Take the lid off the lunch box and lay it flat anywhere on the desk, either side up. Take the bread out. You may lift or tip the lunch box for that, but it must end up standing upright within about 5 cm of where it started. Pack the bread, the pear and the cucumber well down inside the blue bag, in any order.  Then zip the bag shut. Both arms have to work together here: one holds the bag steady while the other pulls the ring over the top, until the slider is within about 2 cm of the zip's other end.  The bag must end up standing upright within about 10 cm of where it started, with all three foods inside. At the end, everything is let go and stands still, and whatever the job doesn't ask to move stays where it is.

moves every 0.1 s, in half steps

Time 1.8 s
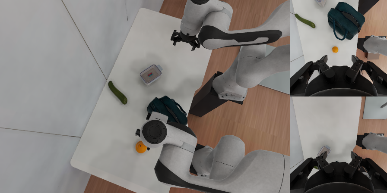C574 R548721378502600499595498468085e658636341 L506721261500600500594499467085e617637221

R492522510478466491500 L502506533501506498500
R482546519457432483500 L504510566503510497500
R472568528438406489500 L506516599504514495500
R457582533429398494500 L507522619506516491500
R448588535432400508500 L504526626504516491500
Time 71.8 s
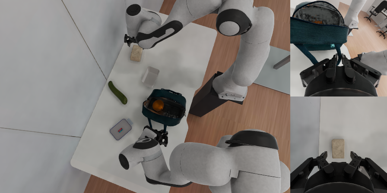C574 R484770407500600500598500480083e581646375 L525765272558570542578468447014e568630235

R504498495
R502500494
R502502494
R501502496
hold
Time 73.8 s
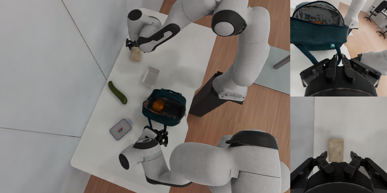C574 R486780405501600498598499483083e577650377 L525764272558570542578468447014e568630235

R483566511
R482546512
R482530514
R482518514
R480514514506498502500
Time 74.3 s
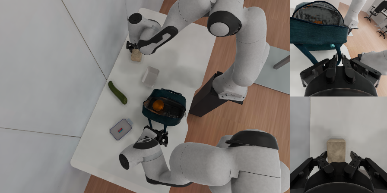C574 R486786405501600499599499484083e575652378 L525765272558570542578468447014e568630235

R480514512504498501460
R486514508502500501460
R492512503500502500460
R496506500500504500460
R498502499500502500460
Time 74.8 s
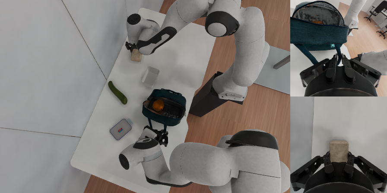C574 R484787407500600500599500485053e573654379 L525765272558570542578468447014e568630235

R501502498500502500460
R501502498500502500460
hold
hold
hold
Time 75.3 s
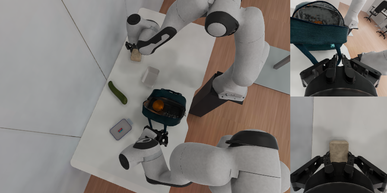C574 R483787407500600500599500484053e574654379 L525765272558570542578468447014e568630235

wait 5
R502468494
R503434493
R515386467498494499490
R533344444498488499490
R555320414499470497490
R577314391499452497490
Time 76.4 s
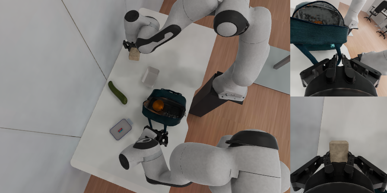C574 R482771400499600501600501492052e580647374 L525765272558570542578468447014e568630235

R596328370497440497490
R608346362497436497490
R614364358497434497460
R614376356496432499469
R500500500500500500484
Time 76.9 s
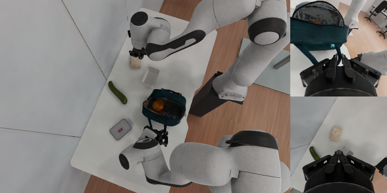C574 R492746375499600501596500529002e598634359 L525765272558570542578468447014e568630235

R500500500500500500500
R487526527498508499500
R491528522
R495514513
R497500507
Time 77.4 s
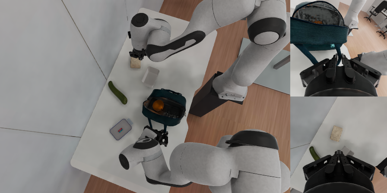C574 R491749376499600501596501528001e598634359 L525765272558570542578468447014e568630235

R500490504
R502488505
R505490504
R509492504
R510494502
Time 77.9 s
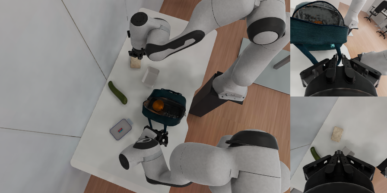C574 R490748377498600501596501527001e598634360 L525765272558570542578468447014e568630235

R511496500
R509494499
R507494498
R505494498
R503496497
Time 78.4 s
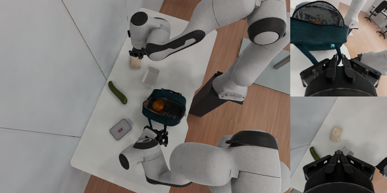C574 R491747377499600501596500527001e598634359 L525765272558570542578468447014e568630235

hold
hold
R504504501
R504504501
R504504501
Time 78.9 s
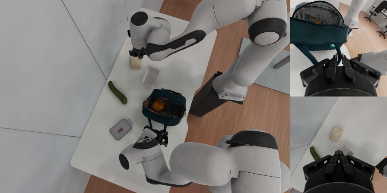C574 R491747377499600501596500528001e598634359 L525765272558570542578468447014e568630235

hold
hold
hold
hold
hold
R486522520498514499540
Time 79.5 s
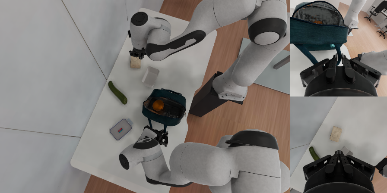C574 R492747377500600501596500528002e598634360 L525765272558570542578468447014e568630235

R475544542498526499540
R463568563498538499540
R447588574498544499540
R439600573496544499540
R435604567496542499540
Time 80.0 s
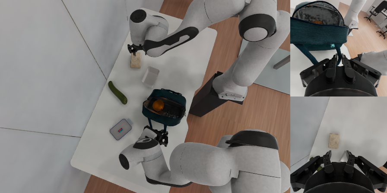C574 R490756388500600501600499507060e592637365 L525765272558570542578468447014e568630235

R442608548496532499531
R451608532498522499518
R460580514498514499505
R467550507500508500500
R471524504500506500500
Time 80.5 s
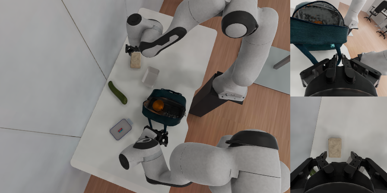C574 R486771393502600499600498498085e583644371 L525765272558570542578468447014e568630235

R473508504502506501500
R475506503502506501500
R480508503502506501500
R482512502
R489514502
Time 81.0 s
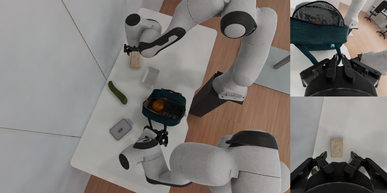C574 R484770393501600500600499496085e582645372 L525765272558570542578468447014e568630235

R492514503
R497508503
hold
hold
R501494498
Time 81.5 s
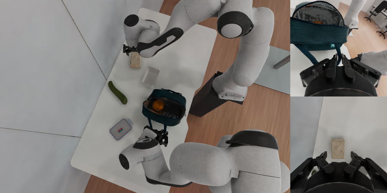C574 R483772393501600500600499495085e580646373 L525765272558570542578468447014e568630235

R503494499
R503494497
R505496498
R505496498
R505496498
R505496498
R505496498
R504496500
R504496500
R504496500
R505498498
R505498498
R505500498
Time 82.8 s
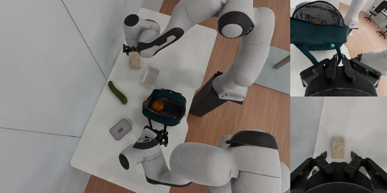C574 R483772393501600500600499495085e580646372 L525765272558570542578468447014e568630235

R504500500
hold
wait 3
R497522501
R497542501499498502500
R497564503
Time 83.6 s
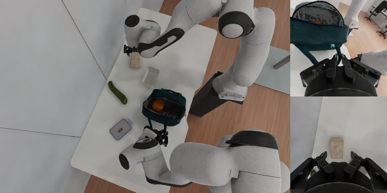C574 R484773393502600500600498496085e580646373 L525765272558570542578468447014e568630235

R492582503
R489588506
R484588507
R483580506
R481570505
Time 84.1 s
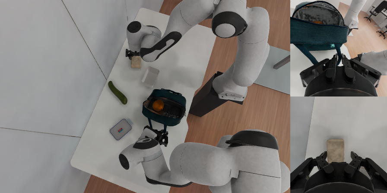C574 R486784392501600500600499497085e576650375 L525765272558570542578468447014e568630235

R481550505
R478534506
R477522508
R477516508
R477516508501500503460
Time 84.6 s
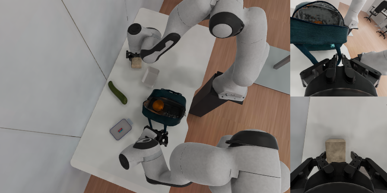C574 R486788392501600499600499497084e574652376 L525765272558570542578468447014e568630235

R477516508501500503460
R480518507501500503460
R483516504500500500460
R489516502500500500460
R493514502500500500460
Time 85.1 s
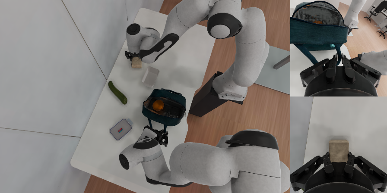C574 R484788393501600500600499497053e573653376 L525765272558570542578468447014e568630235

R495512502500500500460
R496510500
R496510500
R496510500
R497510501
R497510501
R497510501
R497510501
R497510501
R497510501
R497510501
R497510501
R497510501
R497494501
R497476501
R497478501
R500480500
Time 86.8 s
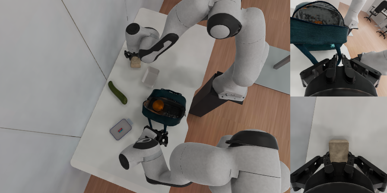C574 R482787394500600501600500497053e573653376 L525764272558570542578468447014e568630235

R505484498
R510486495
R510486495
R510486495
R510486495
R509486495
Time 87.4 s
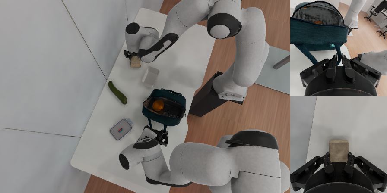C574 R482787394500600501600500497053e573653376 L525764272558570542578468447014e568630235

R506488496
R506490496
R506494496
R506498496
R506502496
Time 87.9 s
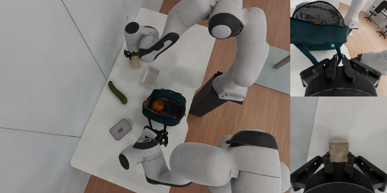C574 R482785393501600501600499497053e574652375 L525764272558570542578468447014e568630235

R505504498
R505502498
hold
hold
hold
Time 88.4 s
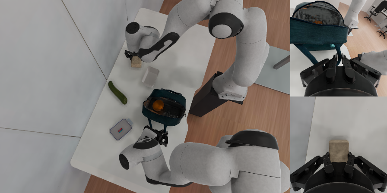C574 R483786393501600500600499497053e574652375 L525764272558570542578468447014e568630235

hold
hold
hold
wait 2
R502470494
R506436490
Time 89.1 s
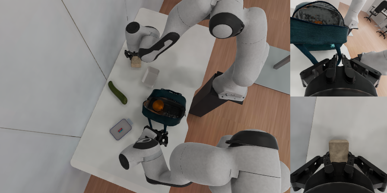C574 R483784393500600500600500497053e576650375 L525764272558570542578468447014e568630235

R515400472500492500490
R530376456501484498490
R547362435501468498490
R559356420501456496490
R570362409503448497490
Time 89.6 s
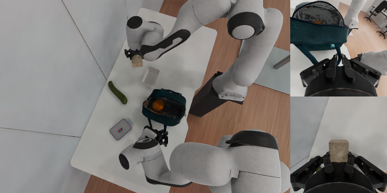C574 R486763382499600498599501514053e588640367 L525764272558570542578468447014e568630235

R574366404503446497490
R578376400503444497490
R579384398503444497490
R581396392503444499490
R582404384504444500490
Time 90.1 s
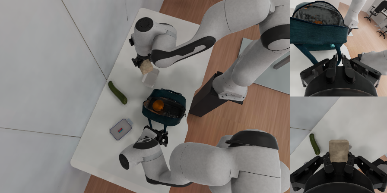C574 R498741362500600498587501549053e608631352 L525764272558570542578468447014e568630235

R584420374504444500490
R587432366504444500490
R587446360503444499490
R588454358502444501490
R585464366502448501490
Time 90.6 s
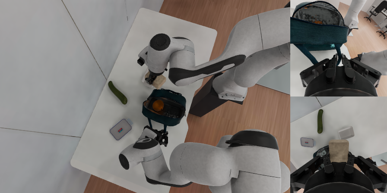C574 R513730336500600499564501577053e626630340 L525764272558570542578468447014e568630235

R579472374502450501490
R574480383502454501490
R571486386502454501490
R567498389502466501490
R565510390500476500490
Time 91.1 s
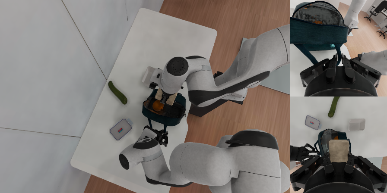C574 R526729313500600500540500592053e638631336 L525764272558570542578468447014e568630235

R553540415500488500490
R537564437
R518582466
R505592481
R501598486
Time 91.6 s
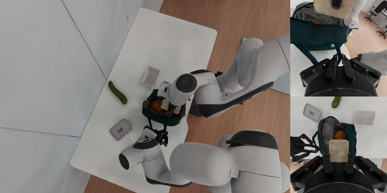C574 R533742306498600501535500594053e639631336 L525764272558570542578468447014e568630235

R502604484
R508608484497504497490
R515610484
R517608485
R516606487
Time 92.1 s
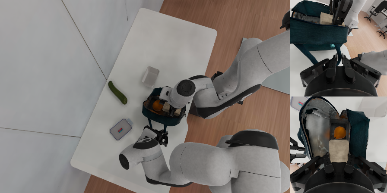C574 R537761307498600500536501593053e629630337 L525764272558570542578468447014e568630235

R511600489
R505596487
R500586483
R495578479
R491554475495500496490
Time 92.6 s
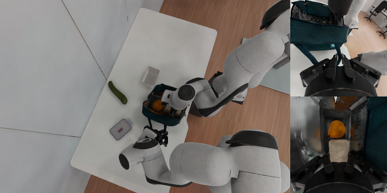C574 R540776309498600502536499593053e615630339 L525765272558570542578468447014e568630235

R489534472495500496490
R487516473
R486506475
R487504478498500499514
R487504478498500499513
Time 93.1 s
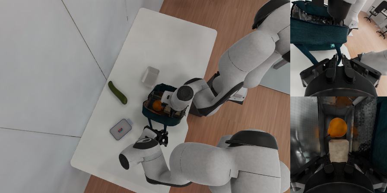C574 R540778308499600501536500593056e609631341 L525765272558570542578468447014e568630235

R486504480499502497513
R489504483497502497508
R494504489
R498502495
R500502496
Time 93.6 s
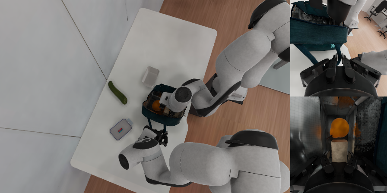C574 R538779306499600500537500593066e607631342 L525764272557570542578468447014e568630235

R501502496 L504502500
R501502496 L504502500
R501502496 L504502500
R501502496 L504502500
R501502496 L504502500
R501502496 L504502500
R501502496 L504502500
R501502496 L504502500
R501502496 L504502500
R501502496 L504502500
R501502496 L504502500
R501502496 L504502500
R487482501 L504502500
R471462508 L504502500
R458452514500516500500 L504500500
R450448519499532502500
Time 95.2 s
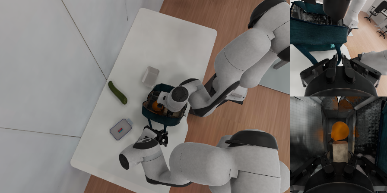C574 R534776306501600500540500592066e607631342 L526765272558570542578468447014e568630235

R463454518499566502500
R481462516502596501500
R497468512502616501500 L496498500
R505470510502626501500 L496496500
R509470510502628501500 L496496500
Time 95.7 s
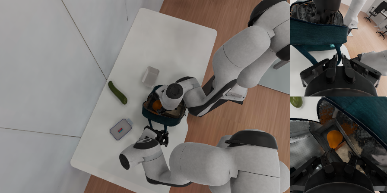C574 R529773307501600498587500550066e607631343 L526765272558570542578467447014e568630235

R511468511504628501500 L496496500
R513456511504618501500 L496496500
R511446511506606502500 L496496500
R509412510506570502500 L496496500
R508384507505540504500 L496496500
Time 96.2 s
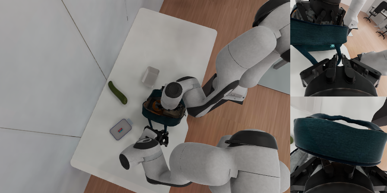C574 R529768306503600498599497486066e611631341 L526765272558570542578467446014e568630235

R507350505504518506500 L496496500
R508326501505508509500 L496496500
R480328512503490508500 L496496500
R450340523502474507500 L496498500
R408382537498462506500
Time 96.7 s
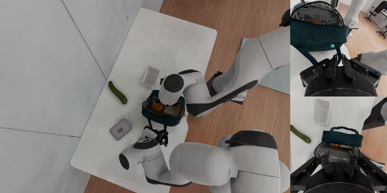C574 R522742308500600501599500486066e626630337 L526765272558570542578468446014e568630235

R377422551497452501500
R354458561496448499506
R341484556494446493506
R333510548493444491507
R331524543495442491500
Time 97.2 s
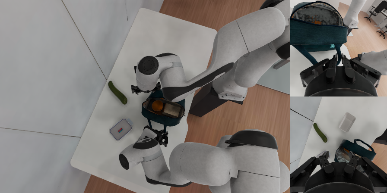C574 R495734322497600502599502516073e607632346 L525765272558570542578468446014e568630235

R341554534494442493500
R352576528496442494500
R371600522496442494500
R379614517497442497500
R391622509496442499506
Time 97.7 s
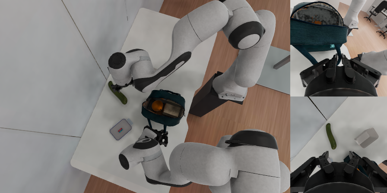C574 R470753332501600500588499547074e577645360 L525765272558570542578468446014e568630235

R397626505497442501506
R420616495499454502506
R438604489501466503500
R460558482501478503500
R474514479502484505500
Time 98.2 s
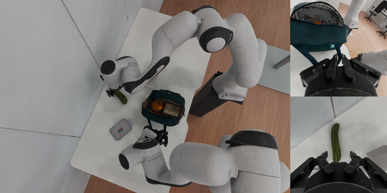C574 R459779335503600498578499563080e561663365 L525765272558570542578468446014e568630235

R480478479502488505500
R485460483504488506500
R491458486504490506500
R494462487505490504500
R500468489505492504500
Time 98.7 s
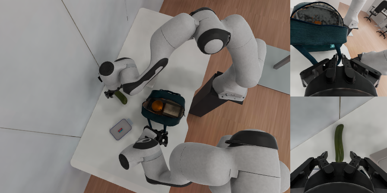C574 R456777333500600499576501565080e559664364 L525765272558570542578468446014e568630235

R507474494504494501500
R509484499
R514494503
R514504503
R512508503
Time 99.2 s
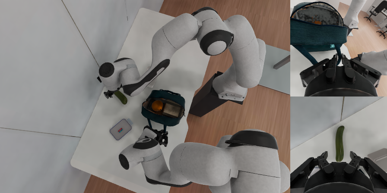C574 R456774333499600501574500567080e561662362 L525765272558570542578468446014e568630235

R510506497
R504502495
R500498496
R499496497
R498496499
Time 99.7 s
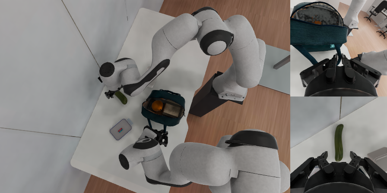C574 R457775333501600500574499567080e561662362 L525765272558570542578468446014e568630235

hold
hold
hold
R500502496
R500502496
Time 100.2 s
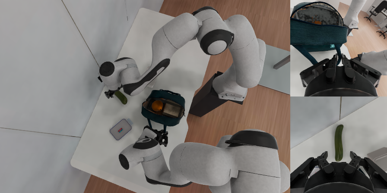C574 R457774333500600500574500567080e561662362 L525765272558570542578468446014e568630235

hold
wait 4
R491522507
R484542513
R480564518
R476582523
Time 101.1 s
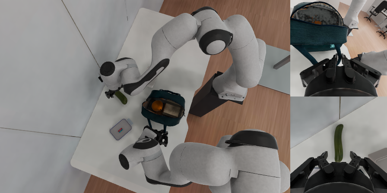C574 R457778334500600499575500566080e560663363 L525765272558570542578468447014e568630235

R475590520
R472588517
R470576510
R471566508506496502500
R472546506507496503500
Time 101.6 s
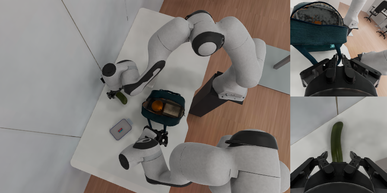C574 R457791336502600496575501566080e556670365 L525765272558570542578468447014e568630235

R472530506509496504500
R474518507509496504500
R474512507509496504500
R476510506509496504460
R478512506509496504460
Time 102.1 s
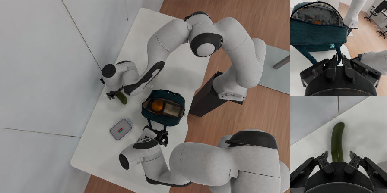C574 R455792336501600497574501567070e555671365 L525765272558570542578468447014e568630235

R481514503507498503460
R487512501504500500460
R491508501503502499460
R495506502500502500462
R500506504501502498464
